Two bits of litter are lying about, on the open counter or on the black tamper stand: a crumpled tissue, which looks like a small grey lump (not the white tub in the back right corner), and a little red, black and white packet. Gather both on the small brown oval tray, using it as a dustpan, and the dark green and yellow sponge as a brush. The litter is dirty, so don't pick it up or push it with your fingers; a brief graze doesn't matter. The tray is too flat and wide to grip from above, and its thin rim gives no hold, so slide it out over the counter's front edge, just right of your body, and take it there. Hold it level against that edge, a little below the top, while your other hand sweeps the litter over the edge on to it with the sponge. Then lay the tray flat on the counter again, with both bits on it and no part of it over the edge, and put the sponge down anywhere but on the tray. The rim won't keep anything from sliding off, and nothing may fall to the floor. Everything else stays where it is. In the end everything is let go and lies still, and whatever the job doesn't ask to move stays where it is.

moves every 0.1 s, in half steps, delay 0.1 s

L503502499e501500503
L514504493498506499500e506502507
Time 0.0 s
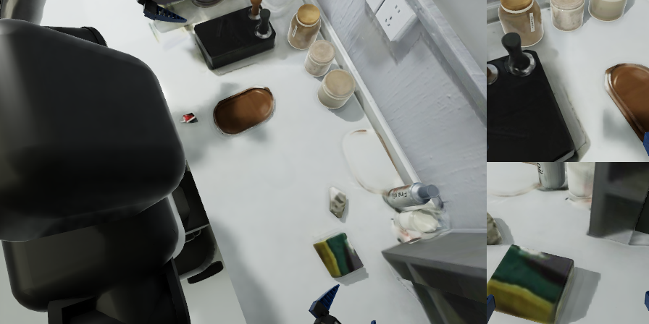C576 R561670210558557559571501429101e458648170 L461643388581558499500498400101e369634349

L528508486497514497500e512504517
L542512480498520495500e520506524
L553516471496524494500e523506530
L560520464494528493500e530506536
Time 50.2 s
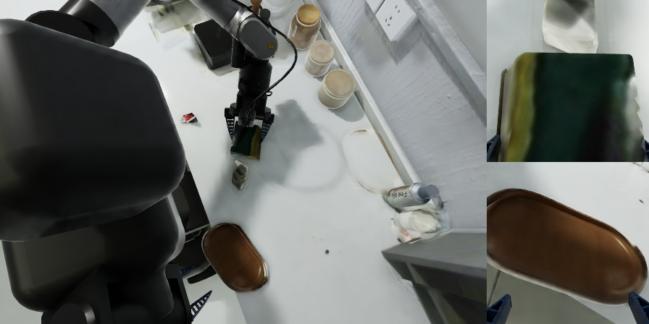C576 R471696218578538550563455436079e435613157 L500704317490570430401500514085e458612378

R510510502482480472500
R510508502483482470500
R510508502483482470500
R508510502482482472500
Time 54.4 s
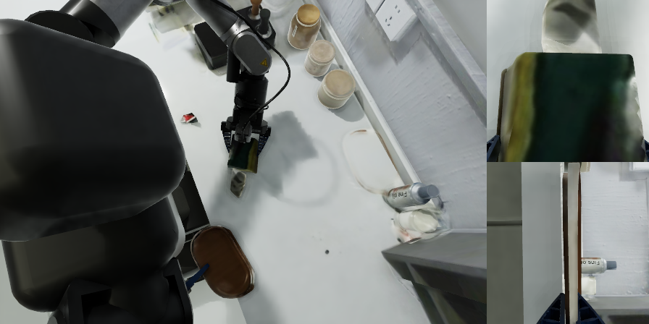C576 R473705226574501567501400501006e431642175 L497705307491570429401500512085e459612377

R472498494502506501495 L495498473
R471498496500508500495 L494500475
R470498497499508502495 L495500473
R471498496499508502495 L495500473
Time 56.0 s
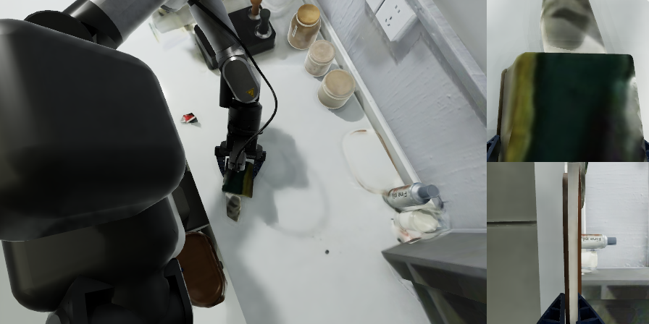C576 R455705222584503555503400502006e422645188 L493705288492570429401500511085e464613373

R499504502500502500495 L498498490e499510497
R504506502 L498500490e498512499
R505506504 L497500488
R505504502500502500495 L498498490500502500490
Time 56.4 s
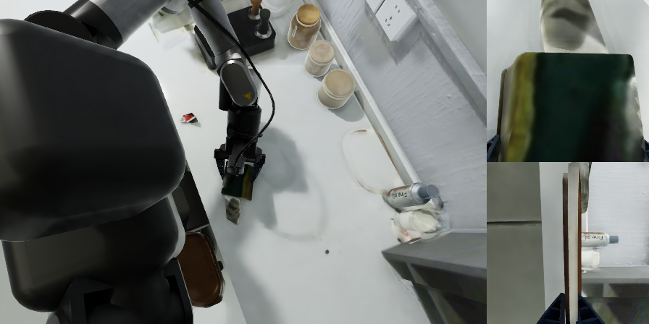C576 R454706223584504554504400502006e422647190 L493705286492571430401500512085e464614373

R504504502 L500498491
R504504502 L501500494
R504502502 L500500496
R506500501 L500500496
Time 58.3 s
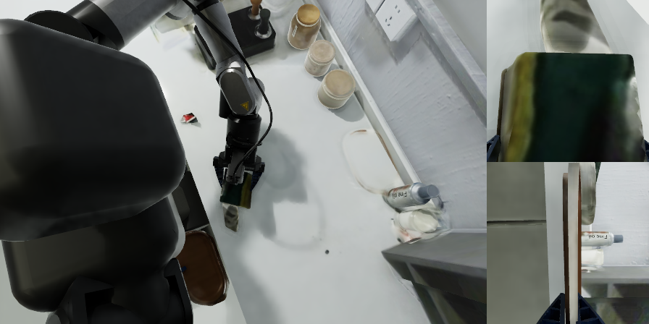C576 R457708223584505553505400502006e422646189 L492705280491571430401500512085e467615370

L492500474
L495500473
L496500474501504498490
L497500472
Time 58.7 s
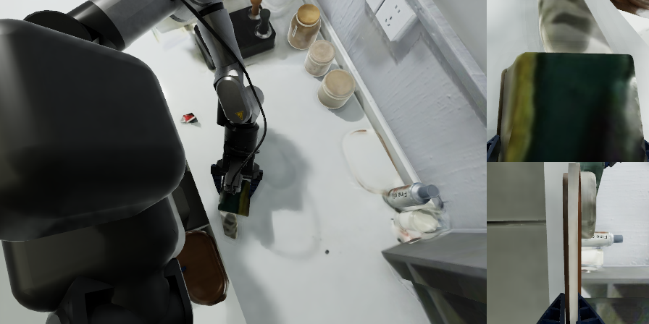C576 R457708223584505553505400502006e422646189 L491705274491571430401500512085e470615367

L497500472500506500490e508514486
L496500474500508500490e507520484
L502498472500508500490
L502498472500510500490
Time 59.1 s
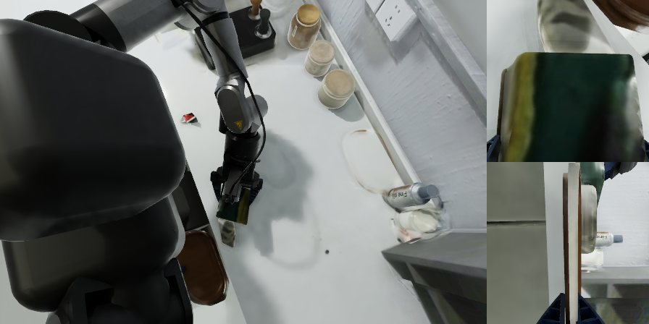C576 R457708224584505553505400502006e422646189 L490705268488571430401500517085e473617364

L504498473500510500490
L504498473500512500490
L504498473500514500490
L502498472500512500490
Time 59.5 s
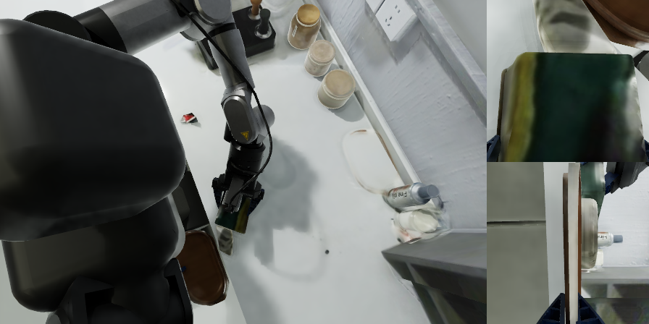C576 R457708224584505553505400502006e422646189 L490705263482571432403500525085e476619358

L502498472500512500490
L497498472498508499490
L495498473
L491500476
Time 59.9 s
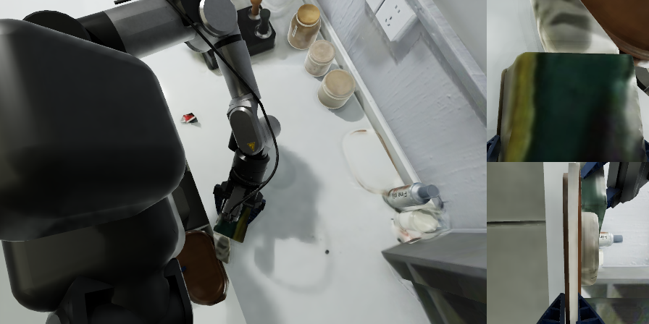C576 R457708224584505553505400502006e422646189 L490705257478570433405500531085e479621353

L489500475
L490500478
L489500480
L491500481
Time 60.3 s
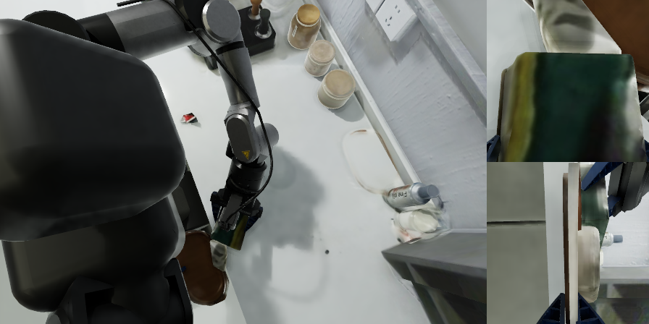C576 R457708224584505553505400502006e422646189 L488705252478570432405500531085e481621350

L491500481
L491500481
L491500481
L491500481
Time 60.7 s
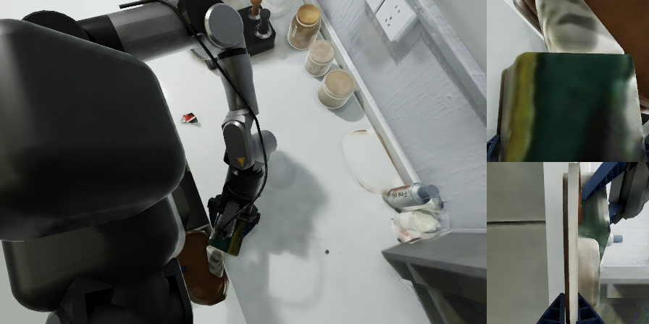C576 R457708224584505553505400502006e422646189 L486705248478570432405500531085e482620347

L491500481
L491500481
L493500481e501510489
L493500481e501510489
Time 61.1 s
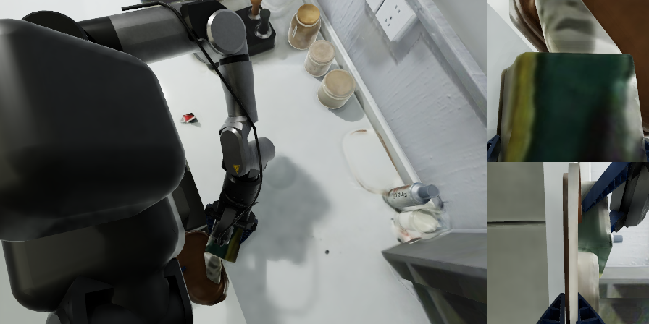C576 R457708224584505553505400502006e422646189 L485705244478571433405500531085e484620343

L489498480
L491498481
L491500481
L491500481
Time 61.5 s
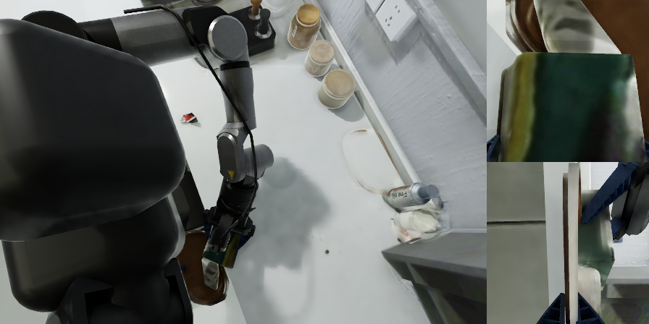C576 R457708224584505553505400502006e422646189 L483705240478570432405500531085e485621341

L493500481
L493500481e501510487
L493502481e499512488
L499496497
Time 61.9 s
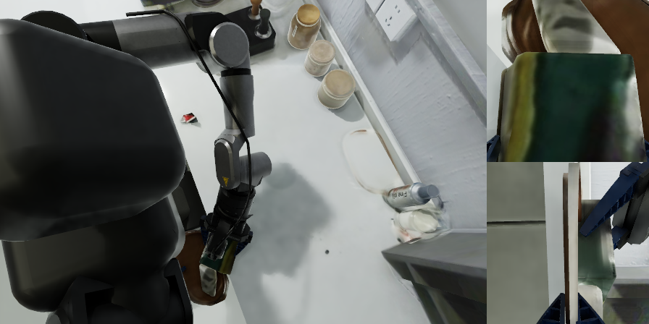C576 R457708224584505553505400502006e422646189 L481705236478571433405500532085e485621338

L507494514
L509488519
L507482514
L507478510
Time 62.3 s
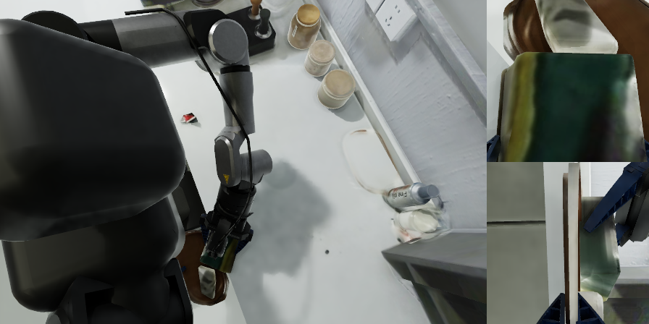C576 R457708224584505553505400502006e422646189 L482703237478570433405500532085e485621340

L506476507
L503474508
L503474508
L506474507
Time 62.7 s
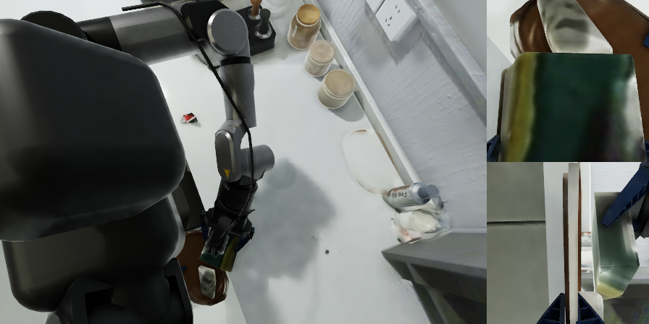C576 R457708224584505553505400502006e422646189 L482699239478570432405500532085e485618342

L506474507
L506476507
L504476506e497492512
L503484503
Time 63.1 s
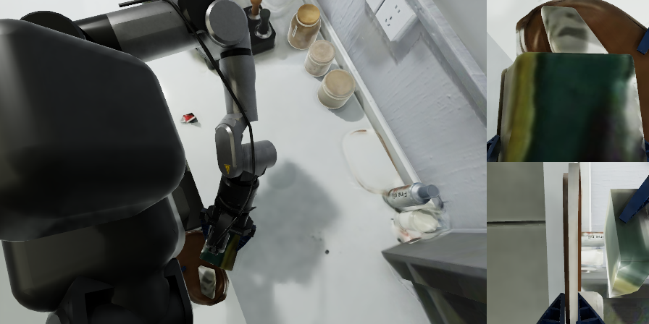C576 R457708224584505553505400502006e422646189 L483694240478570433405500532085e485615344

L502494501
hold
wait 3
L501498498e500500500
L500492496497498503490e497506503
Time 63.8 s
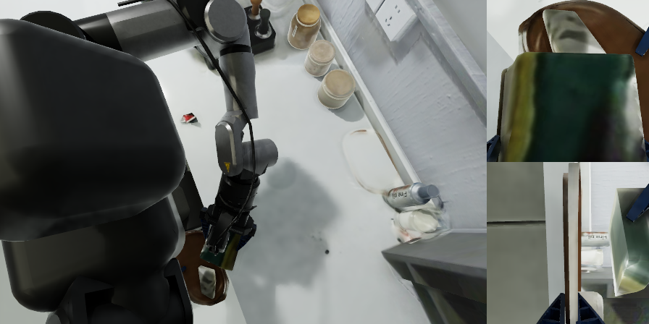C576 R457708224584505553505400502006e422646189 L483692240478570433405500532085e485615345

L499484488492498503490e491516509
L499476484487496505490e487526514
L501468478483494508490e481534518
L505462480481492509490e477542522
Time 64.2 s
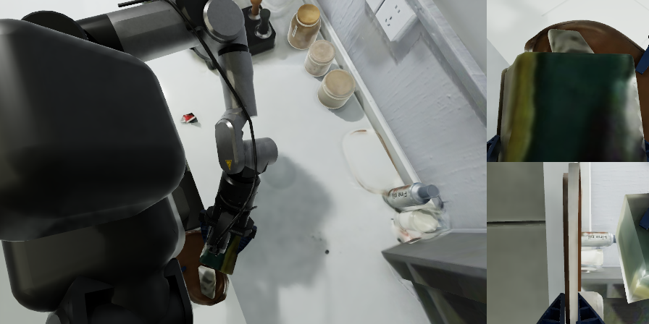C576 R457708224584505553505400502006e422646189 L483688238477565427405500530085e483619347

L511454481477490507490e469548525
L516450485474486508490e461552528
L523446493472484509490e454556529
L531448503472482509490e445560530
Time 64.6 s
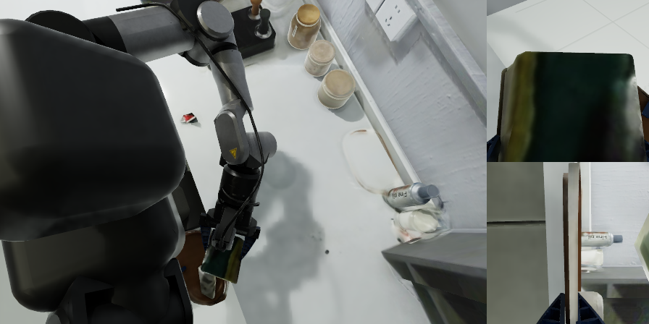C576 R457708224584505553505400502006e422646189 L486679234480550416402499522085e476628352

L541448516471478506490e436562530
L546452530471474506490e427560530
L551462547473472507490e417560528
L552472565475470506490e408556524
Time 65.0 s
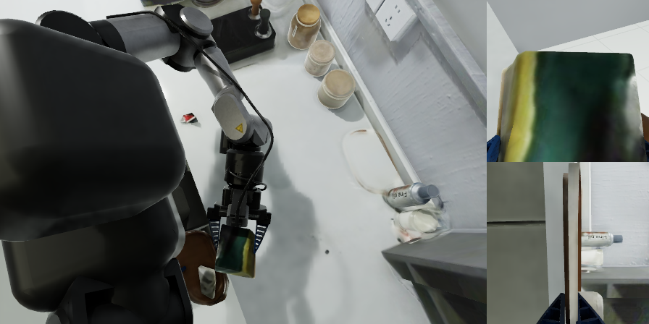C576 R457708224584505553505400502006e422646189 L494668239493531405400498506085e462641358

L553482581478466505490e400550522
L548496597482466505490e393544517
L539510612487464505490e387536512
L527522624489462504490e379526511
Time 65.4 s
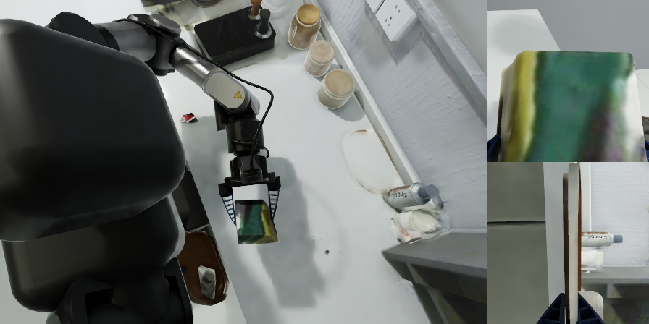C576 R457708224584505553505400502006e422646189 L505666257515517403401495484085e441650362

L512536633494462504490e375516504
L496546639499462506490e375504500
L476550643506464507490e376492496
L458554641510468507490e378482493
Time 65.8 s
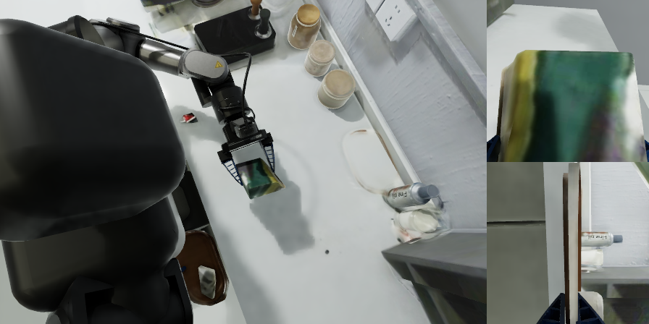C576 R457708224584505553505400502006e422646189 L506673285540516410409492458085e416653363

L441556638512470508490e382472488
L428554634515472511490e388460486
L414550626518476513490e396452483
L404542614521480512490e403444482
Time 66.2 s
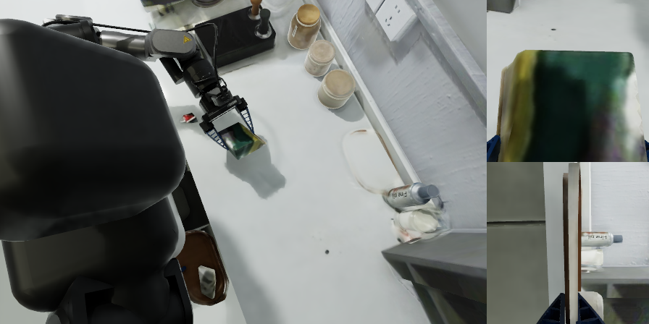C576 R457708224584505553505400502006e422646189 L493684313556528422420493440085e392646361

L397534605523482513490e412436482
L395526595522486514490e422432482
L394518583522492514490e433432483
L396512573522494514490e444432483
